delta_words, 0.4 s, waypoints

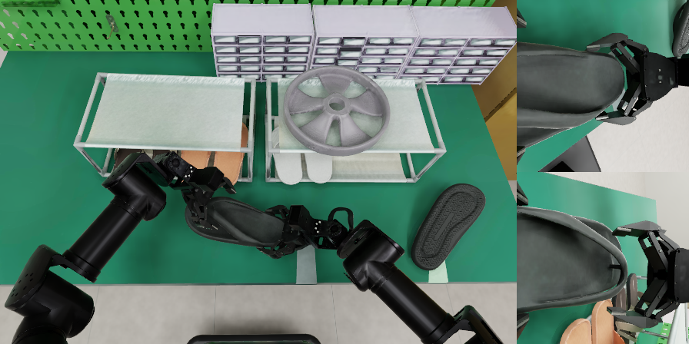R 13 883 281, -87 43 23, 25 -2 97, 98. L -74 847 316, 64 71 -28, -40 0 -92, 104. Camera 969, 1 89 46, 100 -1 0

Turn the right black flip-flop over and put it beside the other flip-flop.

R right 80 down 7 near 24 tipnear 1 cw 14 close 41 L left 32 up 44 away 21 tipaway 1 ccw 4 tipright 2 close 40
